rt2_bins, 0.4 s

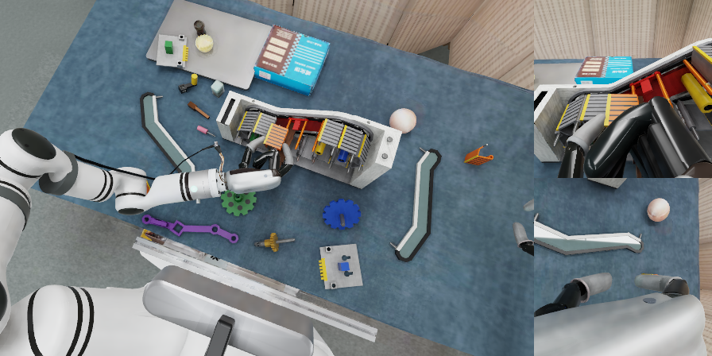R 349 -407 218, 44 40 -80, 88 -1 48, 24, tips 3 99 121, -8 122 145, -14 81 85, -30 80 74, -46 82 66. L 365 57 125, 94 -3 -35, -4 -100 -1, 38, tips 9 93 127, 27 126 146, 22 86 74, 40 82 70, 57 84 62. Camera 138 -5 751, 24 8 -97, 33 -94 1

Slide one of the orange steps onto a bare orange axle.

0 128 128 128 128 128 128 176 128 128 128 128 128 128 128 128 128 128 128 128 128 128 128 135 127 128 128 128 128 255 128 128 128 128 128 128 128 128 128 128 128 128 128 128 128
